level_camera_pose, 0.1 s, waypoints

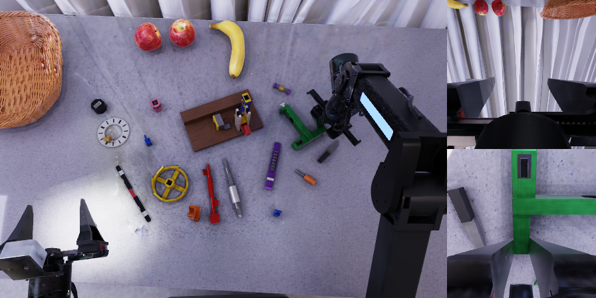R 260 754 322, 0 100 0, -54 0 84, 16. L -279 518 78, -12 2 99, -99 0 -12, 84. Camera 766, 0 94 34, 100 0 0
R565688331500600500446500584016 L430630269488502599401500488084

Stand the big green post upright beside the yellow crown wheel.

R565685330501600500446500584000
